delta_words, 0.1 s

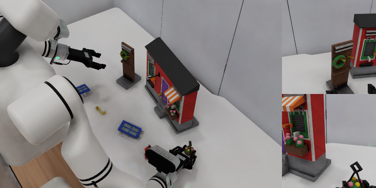R 159 944 613, 55 33 76, 81 -2 -58, 32. L -157 834 946, 80 53 30, 35 0 -94, 62. Camera 989, 0 73 68, 100 0 0

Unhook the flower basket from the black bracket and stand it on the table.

R right 3 down 6 near 2 tipleft 1 close 3 L right 0 tipaway 0
